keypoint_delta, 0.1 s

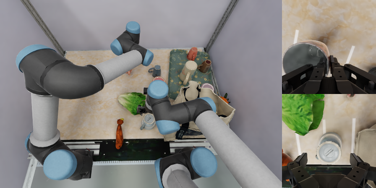R 43 761 249, -6 100 -1, 100 6 -2, 85. L -66 816 643, -7 100 -2, 95 7 29, 6. Camera 909, -1 90 44, 100 1 0

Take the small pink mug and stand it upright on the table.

R498502496510503501501498500 L499505500494499498506500502
